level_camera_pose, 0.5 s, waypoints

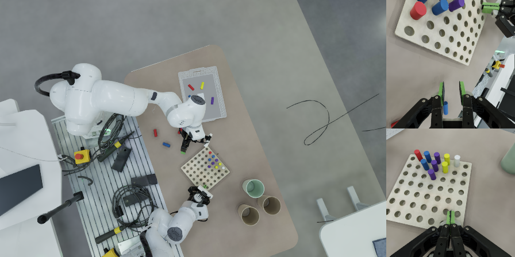R 59 1408 -119, 40 76 51, 79 0 -62, 0. L -43 1383 79, -19 78 -59, -28 -62 -73, 34. Camera 1437, 0 99 14, 100 0 0
R515852220540576551579500438000 L489846270481578441472438427034

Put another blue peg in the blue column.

R514853220540577551579500438000 L479847273463588470474460412033
